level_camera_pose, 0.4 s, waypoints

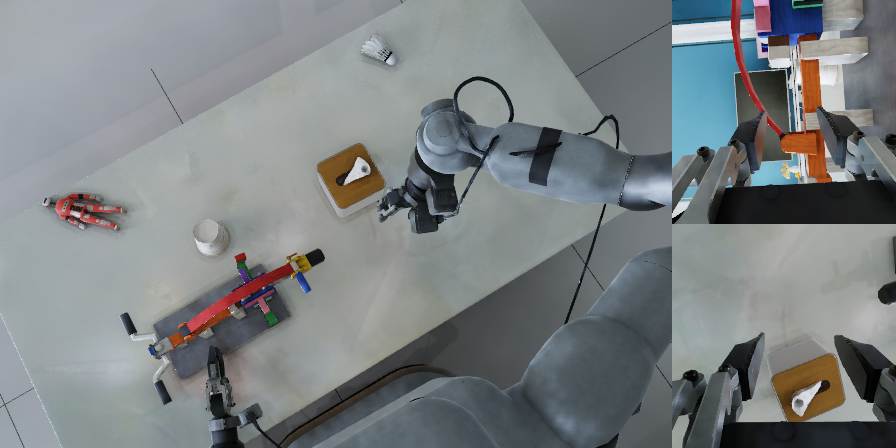R 114 1174 309, -21 97 -11, -95 -23 -19, 59. L -236 1261 60, -17 0 99, 0 100 0, 42. Camera 1365, 0 97 24, 100 0 0
R528794327479597489405477481059 L441815265483500599500600500042

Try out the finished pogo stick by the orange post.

R528793327479597489405477481060 L439813263492500600500600500060
